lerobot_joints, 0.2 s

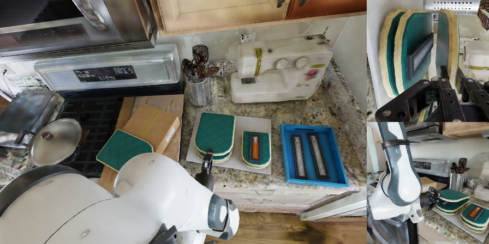R joints -25 12 -5 -164 160 106 -86, 461 -181 110, 96 -18 -20, 20 -5 98, 15. Camera 142 -205 847, 53 16 -83, 7 -99 -15
{"j1.pos": -25.0, "j2.pos": 12.2, "j3.pos": -5.2, "j4.pos": -163.5, "j5.pos": 160.0, "j6.pos": 105.8, "j7.pos": -86.2, "grip.pos": 17}

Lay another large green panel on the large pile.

{"j1.pos": -24.7, "j2.pos": 15.2, "j3.pos": -4.7, "j4.pos": -161.9, "j5.pos": 161.7, "j6.pos": 104.8, "j7.pos": -87.4, "grip.pos": 0}
